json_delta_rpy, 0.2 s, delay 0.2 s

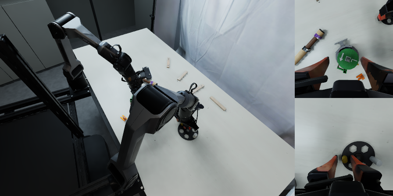R 363 -227 20, 14 1 -99, 7 -100 0, 34. L 249 3 100, 30 -9 -95, -35 -94 -2, 91. Camera 14 -423 688, 33 51 -79, 84 -54 1

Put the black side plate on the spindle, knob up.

{"right": {"position": {"x": -1.5, "y": -0.5, "z": -1.0}, "rotation": {"roll": -0.1, "pitch": 0.3, "yaw": 0.1}, "grip": 0.33}, "left": {"position": {"x": 10.0, "y": 18.8, "z": 0.0}, "rotation": {"roll": 0.6, "pitch": 1.7, "yaw": -3.5}, "grip": 0.77}}
